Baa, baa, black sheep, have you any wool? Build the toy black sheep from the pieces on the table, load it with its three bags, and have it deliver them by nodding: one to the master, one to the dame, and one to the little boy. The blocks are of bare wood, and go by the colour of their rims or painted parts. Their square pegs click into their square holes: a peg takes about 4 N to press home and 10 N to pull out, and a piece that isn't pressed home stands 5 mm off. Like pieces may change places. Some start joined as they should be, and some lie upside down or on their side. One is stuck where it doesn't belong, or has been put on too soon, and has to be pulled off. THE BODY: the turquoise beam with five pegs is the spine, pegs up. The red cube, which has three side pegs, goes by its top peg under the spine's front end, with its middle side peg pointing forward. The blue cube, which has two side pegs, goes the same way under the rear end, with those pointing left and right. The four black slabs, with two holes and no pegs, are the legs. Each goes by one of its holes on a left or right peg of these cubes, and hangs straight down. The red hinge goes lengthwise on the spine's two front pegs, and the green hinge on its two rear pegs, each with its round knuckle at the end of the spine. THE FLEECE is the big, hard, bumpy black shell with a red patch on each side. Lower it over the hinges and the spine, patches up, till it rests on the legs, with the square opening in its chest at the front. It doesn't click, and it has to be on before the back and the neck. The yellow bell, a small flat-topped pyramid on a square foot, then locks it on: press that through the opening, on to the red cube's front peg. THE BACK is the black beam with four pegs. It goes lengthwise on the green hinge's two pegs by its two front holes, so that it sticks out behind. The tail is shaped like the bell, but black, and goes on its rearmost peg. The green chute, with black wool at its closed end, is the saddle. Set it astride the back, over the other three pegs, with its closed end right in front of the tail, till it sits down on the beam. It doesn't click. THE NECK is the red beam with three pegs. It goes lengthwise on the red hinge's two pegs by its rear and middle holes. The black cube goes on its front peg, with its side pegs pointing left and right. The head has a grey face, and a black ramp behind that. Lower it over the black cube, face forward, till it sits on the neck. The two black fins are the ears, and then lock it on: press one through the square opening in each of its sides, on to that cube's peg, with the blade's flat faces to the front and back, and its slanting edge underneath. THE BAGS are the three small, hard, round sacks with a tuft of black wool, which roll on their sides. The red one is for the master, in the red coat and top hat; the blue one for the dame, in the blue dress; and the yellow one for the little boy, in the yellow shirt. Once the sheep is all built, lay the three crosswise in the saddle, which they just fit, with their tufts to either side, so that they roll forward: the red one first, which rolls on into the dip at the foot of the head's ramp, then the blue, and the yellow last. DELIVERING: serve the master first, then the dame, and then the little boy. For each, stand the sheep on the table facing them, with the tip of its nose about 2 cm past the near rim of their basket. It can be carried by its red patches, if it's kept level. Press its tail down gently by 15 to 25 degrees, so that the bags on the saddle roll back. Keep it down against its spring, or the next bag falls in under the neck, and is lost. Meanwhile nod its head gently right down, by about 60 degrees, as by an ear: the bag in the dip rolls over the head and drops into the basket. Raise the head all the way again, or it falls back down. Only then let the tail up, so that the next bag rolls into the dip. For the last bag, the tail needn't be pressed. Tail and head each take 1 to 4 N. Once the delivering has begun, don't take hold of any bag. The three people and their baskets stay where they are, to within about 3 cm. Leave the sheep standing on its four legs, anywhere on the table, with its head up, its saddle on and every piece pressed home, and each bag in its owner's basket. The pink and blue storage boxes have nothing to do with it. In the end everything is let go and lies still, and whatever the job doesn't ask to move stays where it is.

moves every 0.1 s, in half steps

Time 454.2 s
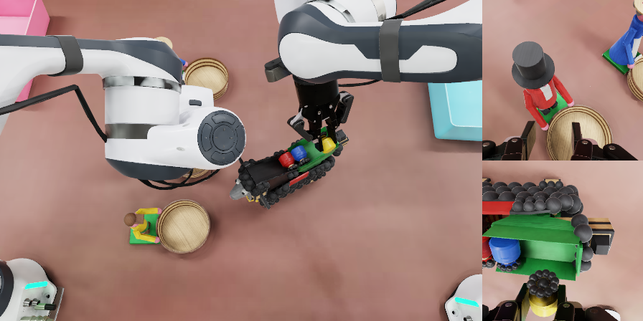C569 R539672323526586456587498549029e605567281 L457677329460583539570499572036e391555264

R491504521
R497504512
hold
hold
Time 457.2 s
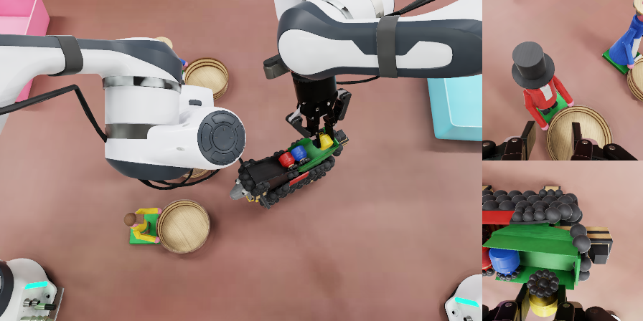C569 R539674325526586457587498549029e605568283 L457677329460583539570499572036e391555264

R493524500
R493526503
R493526503
R494528506
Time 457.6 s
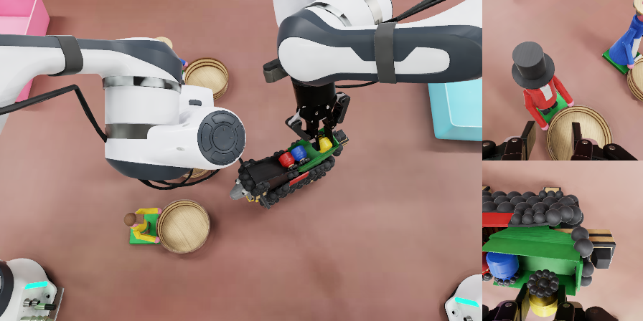C569 R539676324526587457587498549029e605568283 L457677329460583539570499572036e391555264

R492530504
R491532506
R491528506
R491526506
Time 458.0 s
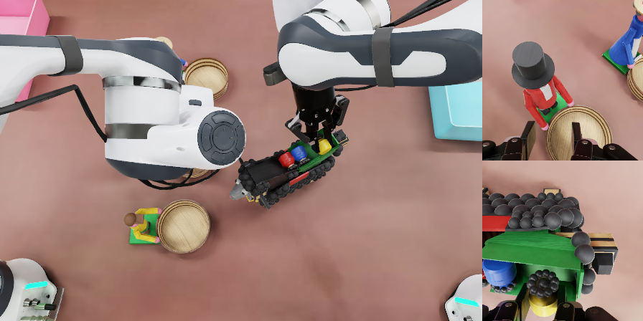C569 R539678324526587458587498549029e605568283 L457677329460583539570499572036e391555264

R491522506
R491520506
R492518504
R494516506
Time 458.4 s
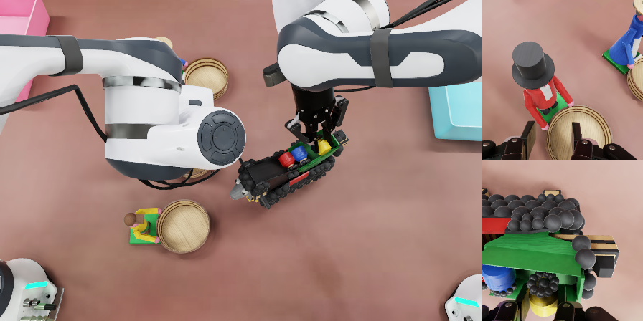C569 R539679324526587458587498549029e605569284 L457677329460583539570499572036e391555264

R494516506
R494514506
R492514504
R494510506
R494504506
